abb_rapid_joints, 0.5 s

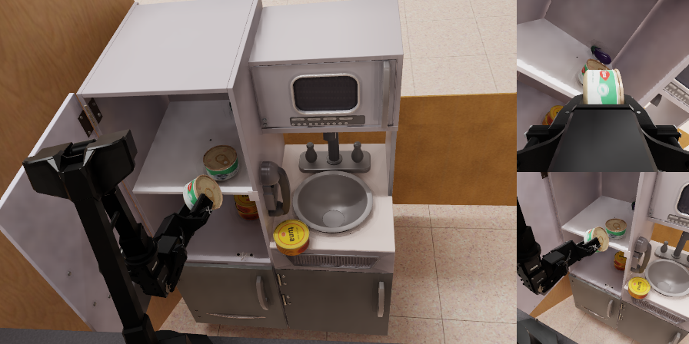R joints 17 24 71 25 -85 -33, 281 20 287, 99 -12 -12, -3 -82 57, 38. Camera -201 -250 891, 67 21 -72, 14 -98 -15
MoveAbsJ [16.9,23.6,71.0,24.6,-85.0,-33.0], vmax, fine, tool0;
g_MoveTo 37.7;

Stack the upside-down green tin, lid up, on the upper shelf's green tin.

MoveAbsJ [8.8,19.1,66.4,15.2,-84.8,-55.5], vmax, fine, tool0;
g_MoveTo 0.0;
